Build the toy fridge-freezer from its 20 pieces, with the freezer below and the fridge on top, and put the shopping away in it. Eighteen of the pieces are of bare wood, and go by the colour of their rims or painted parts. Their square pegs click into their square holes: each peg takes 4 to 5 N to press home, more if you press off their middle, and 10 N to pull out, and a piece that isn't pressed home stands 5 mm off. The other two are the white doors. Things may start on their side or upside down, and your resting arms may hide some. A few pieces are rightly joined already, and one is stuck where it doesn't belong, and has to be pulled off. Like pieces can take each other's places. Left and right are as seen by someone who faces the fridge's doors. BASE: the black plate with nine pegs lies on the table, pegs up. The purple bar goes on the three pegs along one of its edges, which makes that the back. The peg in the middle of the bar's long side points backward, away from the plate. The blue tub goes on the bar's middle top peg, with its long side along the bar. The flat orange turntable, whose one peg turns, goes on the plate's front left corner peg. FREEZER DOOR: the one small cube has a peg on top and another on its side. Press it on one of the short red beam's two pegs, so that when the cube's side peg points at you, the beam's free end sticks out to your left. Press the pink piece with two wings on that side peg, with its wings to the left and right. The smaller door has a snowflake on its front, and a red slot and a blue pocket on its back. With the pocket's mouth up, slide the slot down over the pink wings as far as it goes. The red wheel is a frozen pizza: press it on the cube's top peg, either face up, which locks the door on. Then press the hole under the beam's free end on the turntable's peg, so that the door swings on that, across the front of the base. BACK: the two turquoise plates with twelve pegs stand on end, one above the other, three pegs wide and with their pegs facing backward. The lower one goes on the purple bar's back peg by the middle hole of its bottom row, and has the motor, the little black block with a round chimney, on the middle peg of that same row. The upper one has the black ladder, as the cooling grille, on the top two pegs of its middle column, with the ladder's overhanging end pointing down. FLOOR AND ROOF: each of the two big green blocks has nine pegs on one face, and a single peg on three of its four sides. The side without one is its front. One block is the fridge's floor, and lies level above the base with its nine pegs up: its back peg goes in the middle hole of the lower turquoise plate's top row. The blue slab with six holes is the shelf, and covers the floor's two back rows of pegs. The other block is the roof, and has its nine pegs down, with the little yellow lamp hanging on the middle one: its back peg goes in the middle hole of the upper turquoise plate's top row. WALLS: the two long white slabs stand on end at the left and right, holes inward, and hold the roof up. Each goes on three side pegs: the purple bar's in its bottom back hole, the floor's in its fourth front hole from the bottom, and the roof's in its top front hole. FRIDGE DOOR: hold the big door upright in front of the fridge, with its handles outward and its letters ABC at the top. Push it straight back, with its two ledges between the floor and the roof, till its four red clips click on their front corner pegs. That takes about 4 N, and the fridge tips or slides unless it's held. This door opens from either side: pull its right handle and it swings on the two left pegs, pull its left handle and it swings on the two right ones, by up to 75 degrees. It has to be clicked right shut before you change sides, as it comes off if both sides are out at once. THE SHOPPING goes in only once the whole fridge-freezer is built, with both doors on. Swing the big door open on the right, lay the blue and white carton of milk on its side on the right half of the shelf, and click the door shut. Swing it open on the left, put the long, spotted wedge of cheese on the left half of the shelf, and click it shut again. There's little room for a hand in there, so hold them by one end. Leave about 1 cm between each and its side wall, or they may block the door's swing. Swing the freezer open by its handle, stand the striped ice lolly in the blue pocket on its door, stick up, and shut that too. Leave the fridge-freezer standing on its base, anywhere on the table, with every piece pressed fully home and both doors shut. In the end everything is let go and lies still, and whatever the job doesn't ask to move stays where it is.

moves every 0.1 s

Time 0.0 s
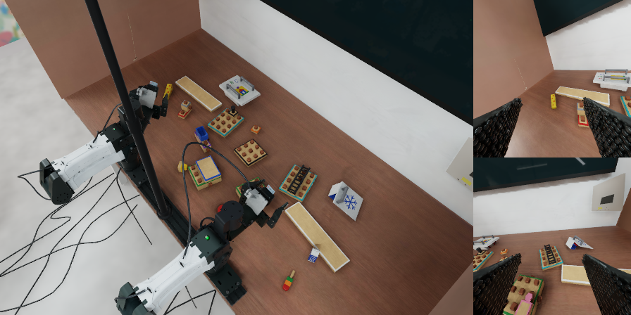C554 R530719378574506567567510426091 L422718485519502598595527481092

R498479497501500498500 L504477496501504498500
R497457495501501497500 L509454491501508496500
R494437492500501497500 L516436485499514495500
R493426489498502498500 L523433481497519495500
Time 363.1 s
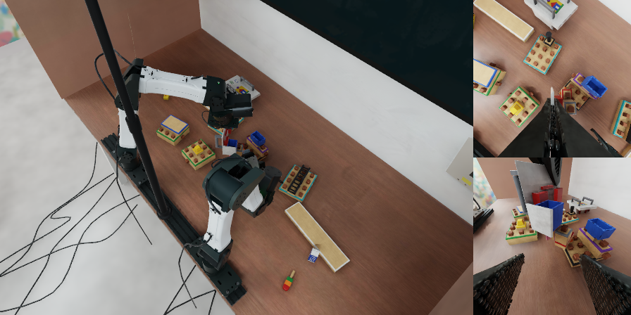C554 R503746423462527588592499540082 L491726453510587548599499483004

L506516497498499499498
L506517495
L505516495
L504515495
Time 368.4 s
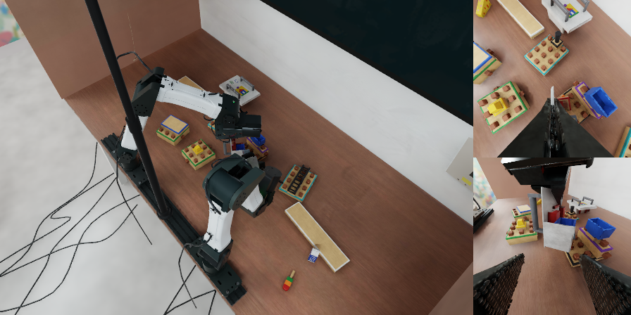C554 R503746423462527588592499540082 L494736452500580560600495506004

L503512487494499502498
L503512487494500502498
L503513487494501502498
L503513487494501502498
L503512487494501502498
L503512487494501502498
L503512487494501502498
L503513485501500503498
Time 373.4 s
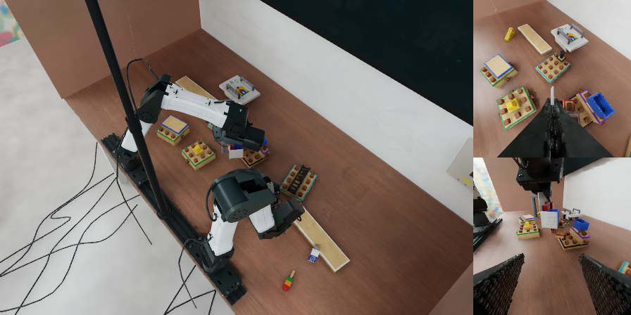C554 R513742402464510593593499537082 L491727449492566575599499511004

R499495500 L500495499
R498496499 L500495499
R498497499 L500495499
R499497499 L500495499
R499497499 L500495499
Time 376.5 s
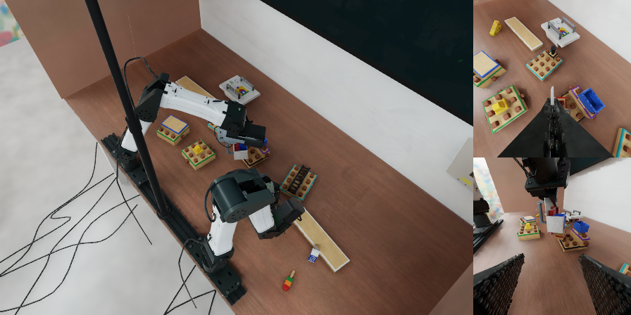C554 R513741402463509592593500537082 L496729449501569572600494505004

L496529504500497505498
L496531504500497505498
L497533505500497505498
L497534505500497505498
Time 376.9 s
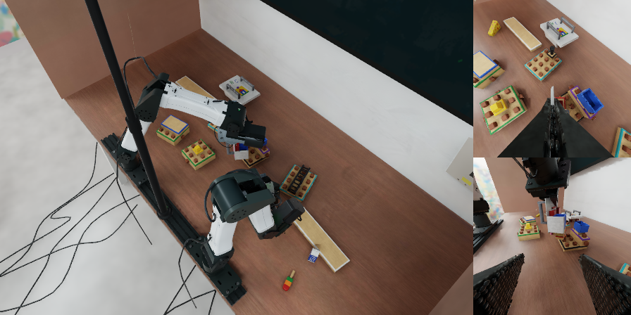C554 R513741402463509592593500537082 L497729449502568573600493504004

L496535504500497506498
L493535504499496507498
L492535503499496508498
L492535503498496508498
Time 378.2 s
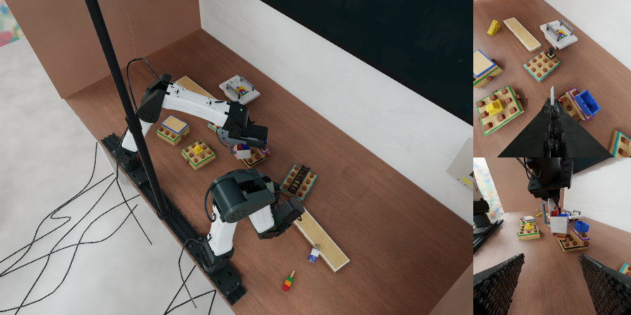C554 R513741402463509592593500537082 L498729450501567574599491507004

L491539503497490508498
L491538503497492508498
L491538503497493508498
L492538503497494508498
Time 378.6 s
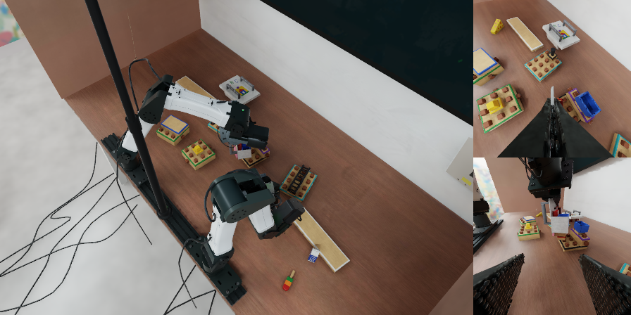C554 R513741402463509592593500537082 L498729450499567574599491509004

L492538503497494508498
L492538503497494508498
L492538503497494508498
L492538503497494508498
L492538503497494508498
L492538503497491508498
L492539502497489508498
L492539502497489508498
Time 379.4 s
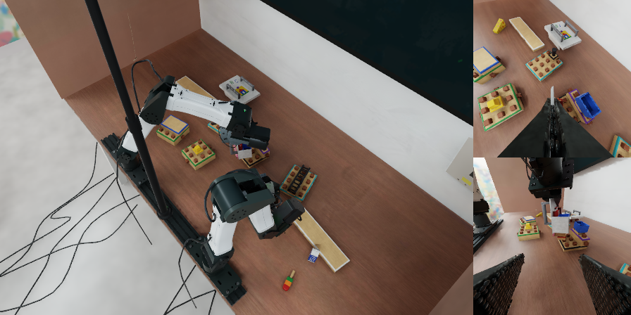C554 R513741402463509592593500537082 L498729450497567574599491513004

L492539503497491507498
L492538503497492507498
L492538503497493508498
L492538503497494508498
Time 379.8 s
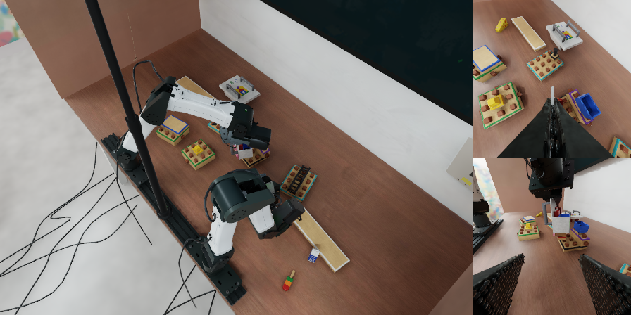C554 R513741402463509592593500537082 L498729450496567574598490515004

L492538503497494508498
L492538503497494508498
L492539503497494508498
L491537502497491508498
L490535501496488509498
L492537501496489508498
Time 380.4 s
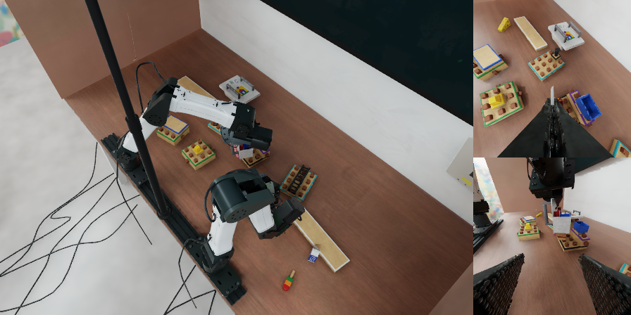C554 R513741402463509592593500537082 L498729450493567574598491518004

L493539501496491507498
L493540502497493507498
L493540502497493508498
L493540502497493508498
L493541502497494508498
L493541502497494508498
L493542502497493508498
L493542502497493508498
L493542503497494508498
L492542503497494508498
L491542503498494509498
L492542503497494508498
L493543502497493508498
L493544500496494508498
L494545499496494507498
L493544501497494508498
L491543504498494509498
L492544503497494508498
L493545502497493508498
L493546502497493508498
L493546502497494508498
L493545503497494508498
L493545503497494508498
L493545502497494508498
L492545503497494508498
L493545502497494508498
L493545503497494508498
L493537502497494506498
L494530502496494503498
L494525502496494502498
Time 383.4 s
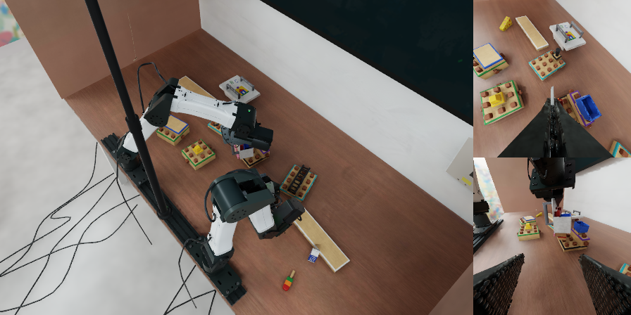C554 R513741402463509592593500537082 L498729450492568573598490519004

L494521502496494500498
L493517502496494500498
L493514501496495499498
L489505499497495502498
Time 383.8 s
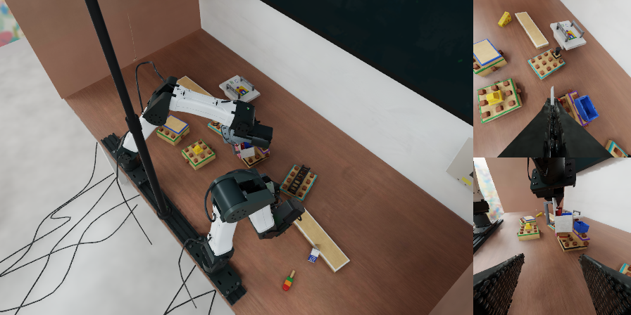C554 R513741402463509592593500537082 L498729450493569572597488521004

L486495497497496504498
L484487497498496506498
L487479497499496504498
L489477499499498501498
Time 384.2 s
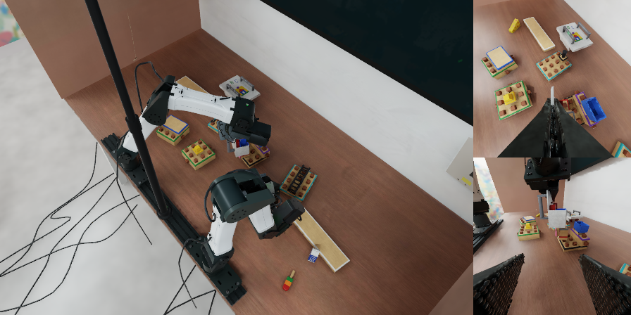C554 R513741402463509592593500537082 L494726449487570570597495523004

L493485499
L496493499
L498499499
L498501500
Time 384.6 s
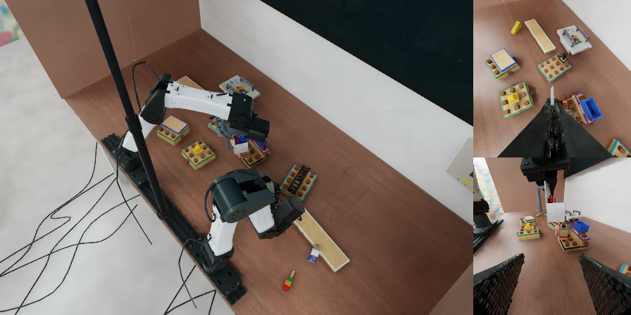C554 R513741402463509592593500537082 L493721449487571570597495523004

L498501500
hold
hold
hold
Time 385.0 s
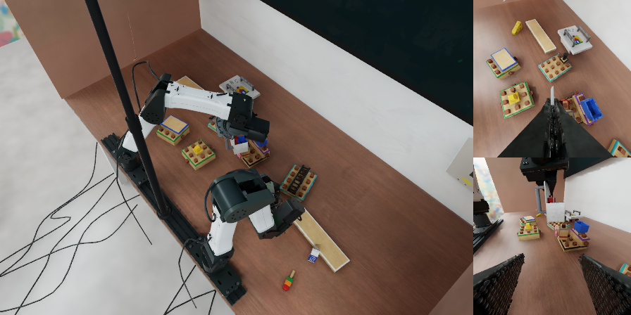C554 R513741402463509592593500537082 L492721449487571570597494524004

L500500500500500500498
hold
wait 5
L504508499500497501498
L508516500498498502498
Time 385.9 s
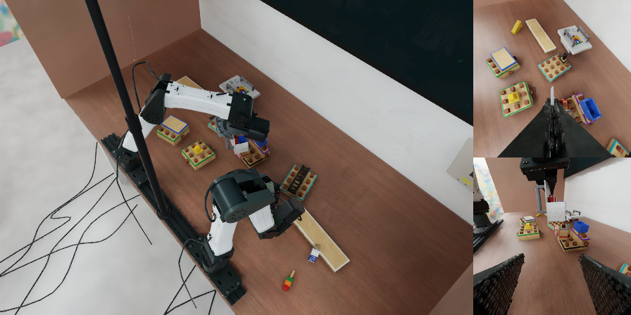C554 R513741402463509592593500537082 L493721449488571569597493524004

L507517500498498503498
L504519501499498505498
L501516501500498505498
L501513502500499504498
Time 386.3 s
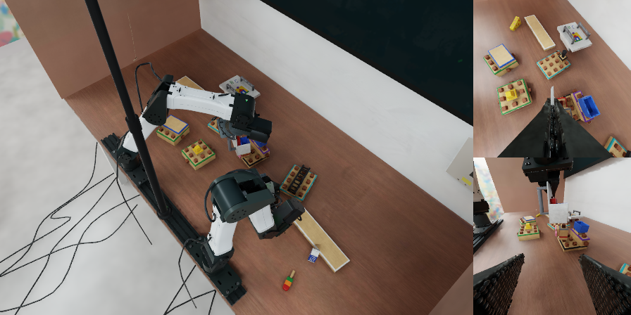C554 R513741402463509592593500537082 L494722448487572568597494525004

L500512503500499504498
L500512503501499504498
L500512503501499504498
L500512503501499504498
L500512503501499504498
L500512503501499504498
L500510503500499503498
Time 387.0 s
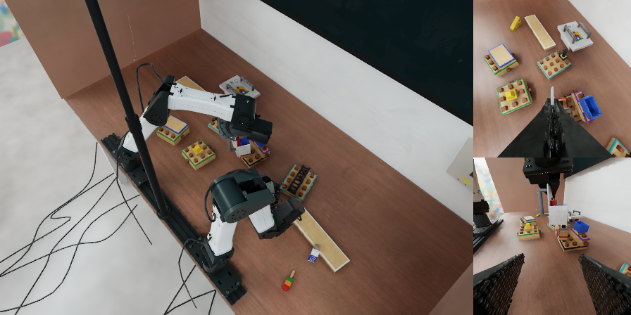C554 R513741402463509592593500537082 L494723448486572568597495525004

L500508503
L500508502
L500508502
L500508502
L500508502
L500508502
L500508502
L500508502
L500507502
L500505501
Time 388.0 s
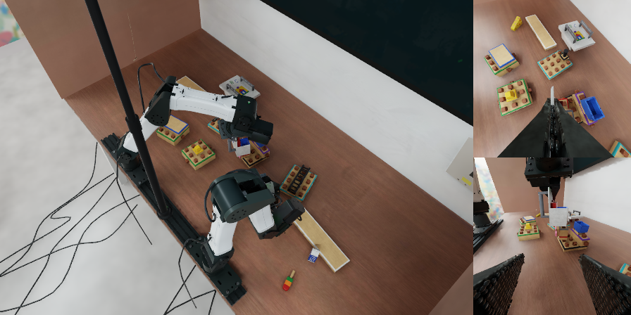C554 R513741402463509592593500537082 L494725449485572568597496526004

L500503500
hold
hold
hold
hold
hold
L500500500
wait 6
R504489497495506501500
R508479495490512502500
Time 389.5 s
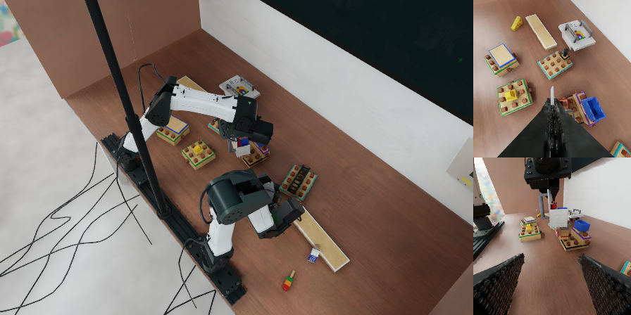C554 R513741402463510592593504537082 L494725449484572568597497526004

R516470495487517498500
R522471496485520498500
R524476496483522499500
R524478496482523500500
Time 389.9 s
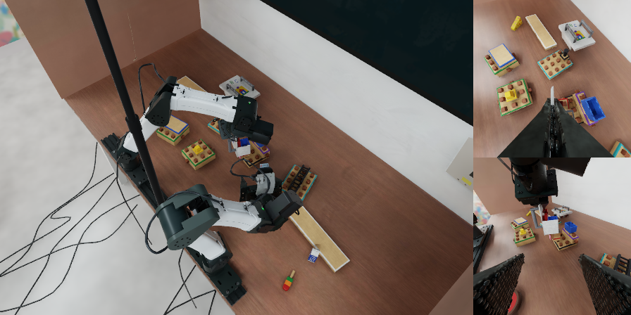C554 R515729399478522595598506521082 L494725449485572568597496526004

R523481495482524502500
R524482494482524502500
R524485494482524503500 L489490496500502500498
R523486494483523502500 L478481492500504499498
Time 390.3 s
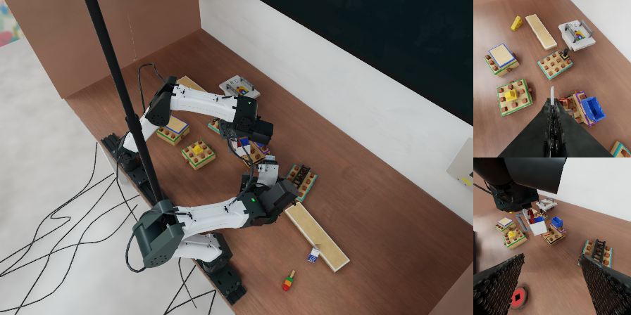C554 R520721397499540592599511496082 L493725449484572568597498526004

R520491495486519502500 L476479492500504499498
R519492494487518502500 L470478488500507498498
R518492493487518502500 L463484484500510500498
R517491494488517501500 L465490484501511501498
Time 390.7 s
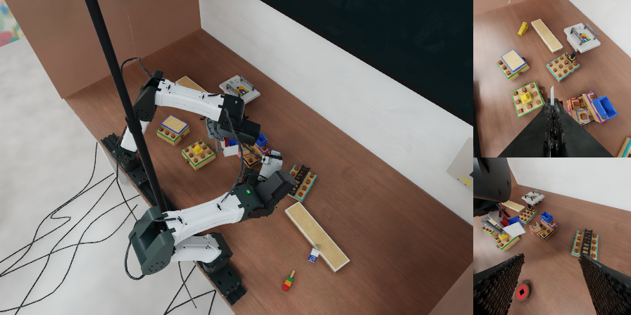C554 R523717395512552584597512479082 L483721446486571569598499521004

R519490494487519501500 L475505484501516503498
R521492492484522503500 L482519485502519505498
R521492492485522503500 L495529489503519507498
R522492492486521501500 L506530494504517508498
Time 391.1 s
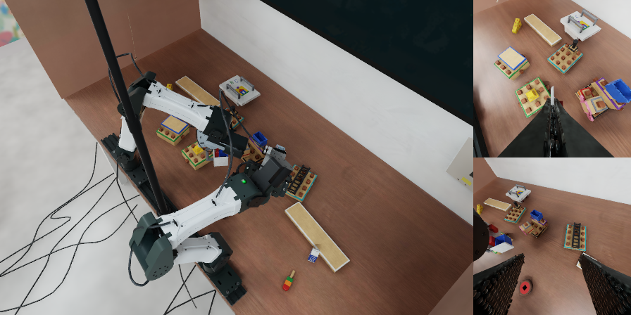C554 R525713393522562576593510465082 L479728442493571570600502508004

R521495491487520502500 L515529499504515507498
R517498493490516501500 L509522500505512508498
R516497494491515500500 L511522501504510508498
R514498494491514501500 L515519502504508505498
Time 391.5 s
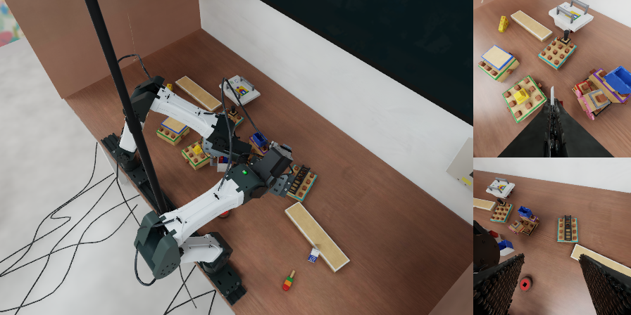C554 R529712391530571563586508450082 L485737441498571571600505498004

R514495494491514500500 L518520503504507503498
R514495495492513500500 L517516503503507502498
R512497496493511499500 L515509503503506501498
R511498495493511500500 L509506504503504501498
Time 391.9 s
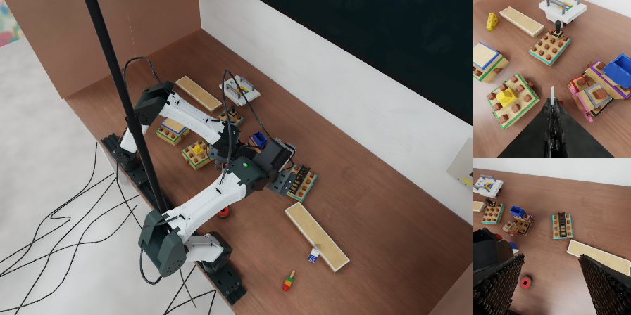C554 R531711390534576555582506443082 L489744441500570571600507493004

R510499495493510500500 L505507504503503501498
R510499495494510499500 L503507503503503501498
R509499496494509499500 L501507504503502502498
R508499496494509499500 L499508504503502502498
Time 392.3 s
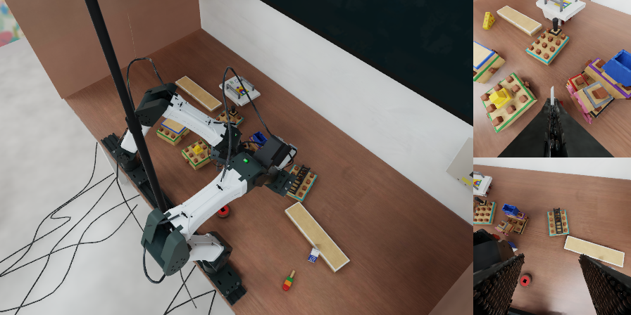C554 R531711388536579550578503438082 L490746441500570572599507492004

R509499496495509499500 L499510504503502502498
R509499496495509499500 L498510504502502502498
R508499497496507499500 L496508505503502503498
R507499499497505499500 L495505505503502503498
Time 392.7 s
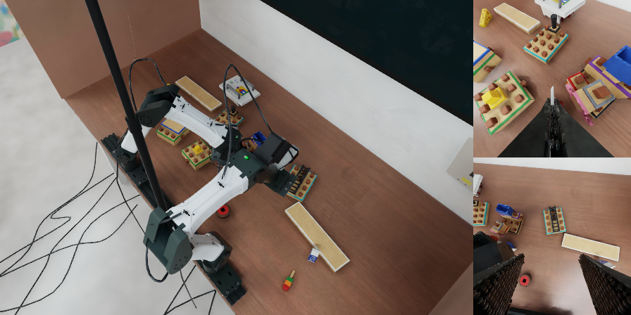C554 R532711387538581544574501433082 L491748441501570572599507492004

R506499499497504499500 L495503504503502503498
R505499500498503499500 L495503504503502503498
R505499500498503499500 L496503504503502502498
R505499500498503499500 L496503504503502502498
R505499501498503499500 L495503504503502502498
R505499501498503499500 L495503504503502502498
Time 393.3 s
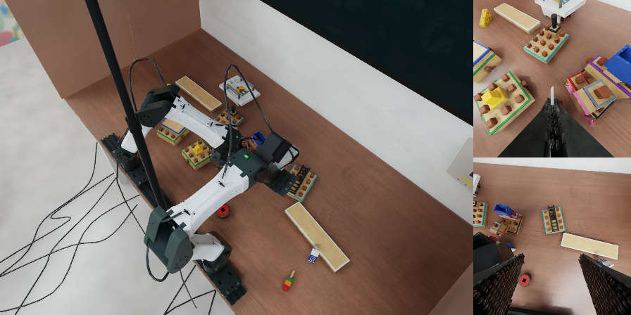C554 R532711387539582543574501432082 L491748441500570572599507492004

R505499501498502499500 L496502504502502502498
R505499500498502499500 L496502504502502502498
R505499500499502498500 L496501503502502502498
R505499500499502498500 L496501503502502502498
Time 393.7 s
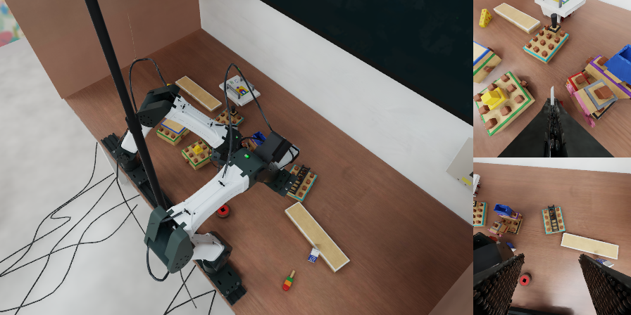C554 R532711387539582543574501432082 L491749441501570572599507492004

R505500500498502499500 L496501503503502502498
R504500500498502499500 L496501503502502502498
R505499501 L496502503502502502498
R505499500499502498500 L496502503502502502498
R505499500499502498500 L496502503502502502498
R505500500498502498500 L496501503502502502498
R504500500498502499500 L496501503502502502498
R505499500499502498500 L496502503502501502498
R505499500499502498500 L496502503502501502498
R505500500499502499500 L497502503502502501498
R504500500 L497502503502501501498
R504500501 L496502503502501502498
R504500501 L496501503502501502498
R504500501 L497502503502501501498
R504499501 L497502502502502501514
R504500501 L497502501502502501512
R504499501 L496501501502502502508
R504500501 L496501501503502502500
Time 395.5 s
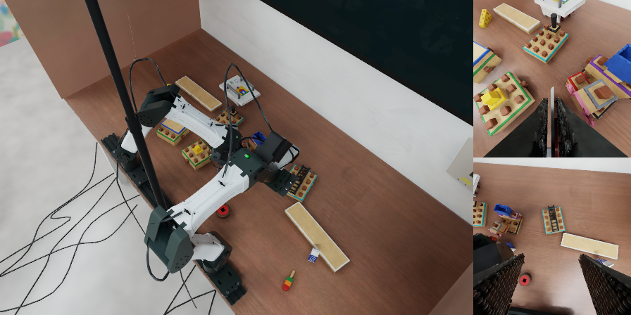C554 R533711387539582543573501432082 L491749441501570572599508492015

R504499501 L497502501502502501500
R504500501 L497502501502502501500
R504499501 L497502501502502502500
R504500501 L496502501502502502500
R504499501 L497502501502502501500
R504500501 L497502501502502501500
R504500501 L496502501502502502500
R504500501 L496502501502502502500
R504500501 L497502501502502501500
R504500501 L497502501502502501500
R504500500 L496502501502502502500
R504499500 L496502501502502502500
R503498501 L497502501502502502500
R503498501 L497502501502502501500
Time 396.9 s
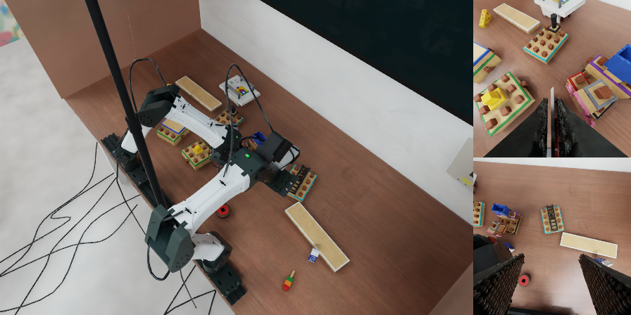C554 R533711387539582542573500431082 L491749441501570572599508492015

R502497501 L497502501502502501500
R502497501 L497502501502502502500
R502497501 L496502501502502502500
R502498501 L497502500502502501500
R502498501 L497502501502502501500
R502498501 L497502501502502501500
R501498501 L496502501502502502500
R501498501 L496502501502502502500
R501499501 L497502500502502501500
R501486501 L499489496502502500500
R501474501 L501476492501502499500
R501465501 L504469491498501497500
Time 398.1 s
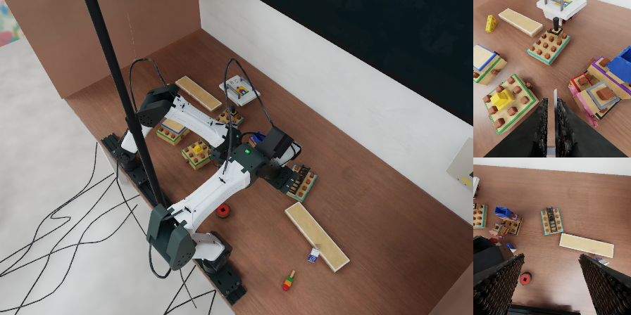C554 R533706387540582542572500431082 L490746441498569572599511492015

R501464501 L507467489494500495500
R501478501 L505472491486499496500
R501490501 L504476492479499496500
L503481494475499497506
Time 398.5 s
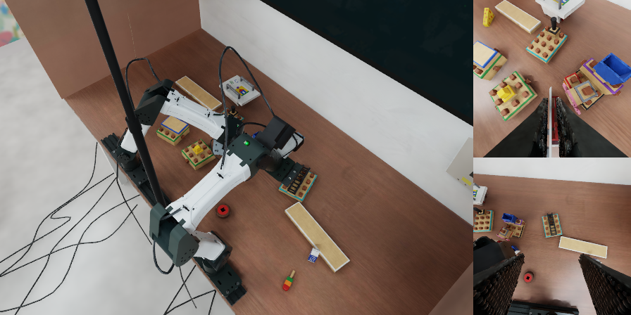C554 R534698387541581543572500431082 L492739440498577563599508493016

R499502499 L500485496473499500506
L500487495472500501506
L501488493471501500500
L502489491471502500500
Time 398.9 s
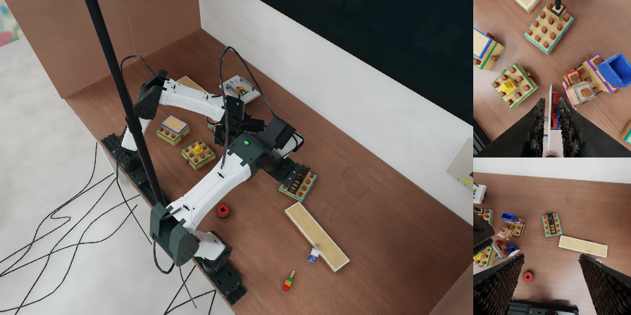C554 R534698387540581542572500431082 L493738441493591541600509497022

L501490490471502500500
L502490490471502500500
L502491490471502500500
L502498490477502499500
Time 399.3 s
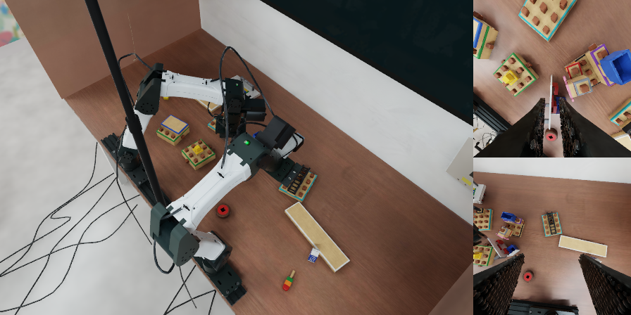C554 R534698387540582542572500431082 L493735442492598516600508498022

L501506489484503500500
L499510488489503501500
L498512491492503501500
L497514494493502501500
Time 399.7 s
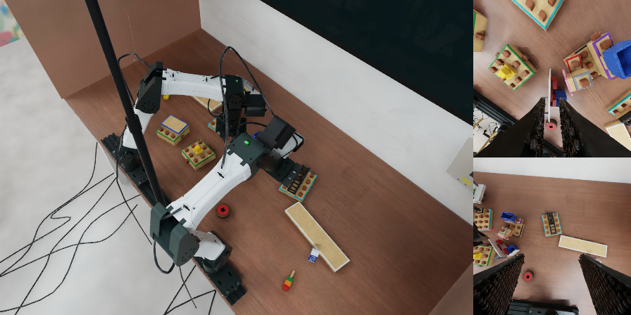C554 R534698387540582542572500431082 L493735440493600506600508496022

L495516496494502502500
L494514496495502503500
L495511496496502502500
L496509496497502502500
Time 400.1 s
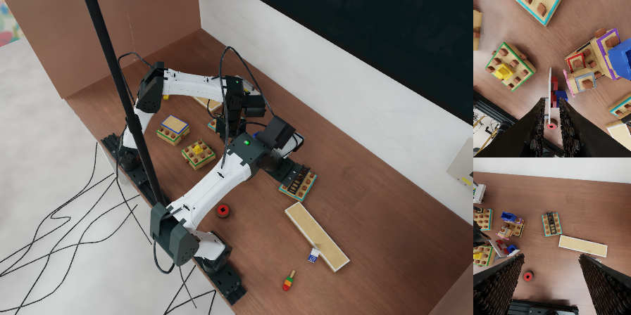C554 R534698387540582542572500431082 L493737440492600503600508496022

L496508496497502502500
L496507497497502502500
L496507497498502502500
L496506497
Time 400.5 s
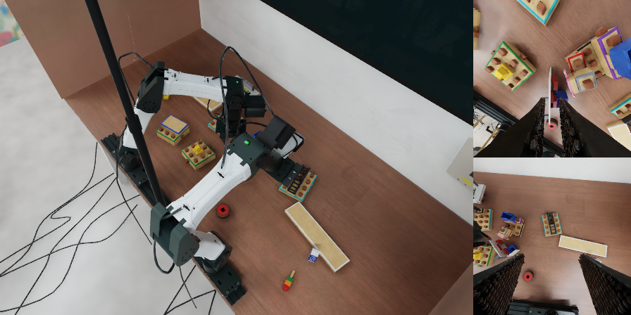C554 R534698387540582542572500431082 L493738440492600502600508495022

L496506497
L496506497
L496506497
L496506497
L496506497
L497505497
L498504498
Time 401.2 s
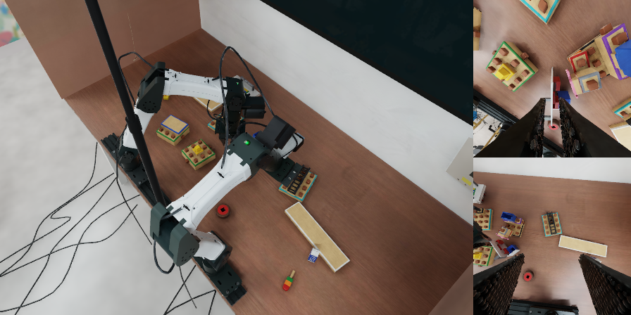C554 R534698387540582542572500431082 L492739440490600502599510494023

L500502498
L500502499
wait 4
L500507500
L500513502
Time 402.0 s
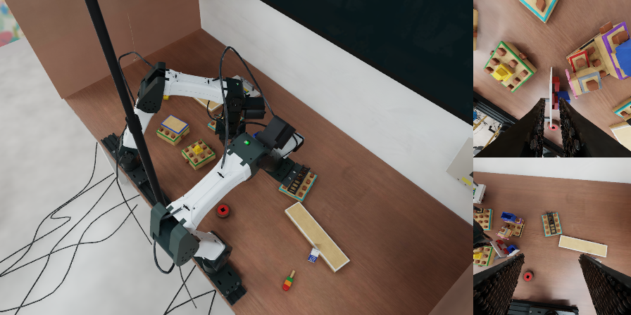C554 R534698387540582542572500431082 L492740439491600501599509494023

L498516502
L497515501
L497511501
L498508501
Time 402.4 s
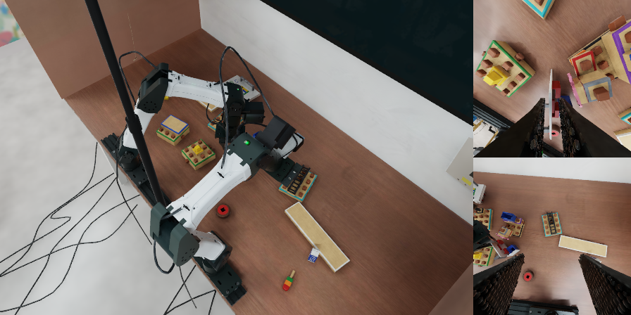C554 R534698387540582542572500431082 L492745440490600501599510494023

L499508501
L499507501
L498507501
L498507501
